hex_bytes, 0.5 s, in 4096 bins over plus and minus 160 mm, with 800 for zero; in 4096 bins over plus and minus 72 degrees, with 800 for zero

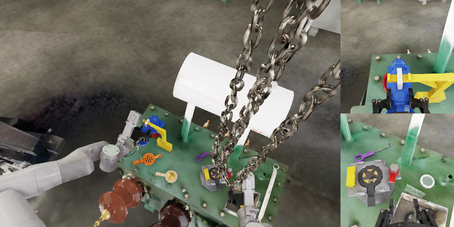R 267 992 238, 5 67 74, 100 -5 -1, 35. L -113 965 494, 40 55 73, 88 0 -48, 32. Camera 1107, 0 86 52, 100 0 0

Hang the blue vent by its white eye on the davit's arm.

7C06558068837CF7BD7C78087FB7FD800800800FFF
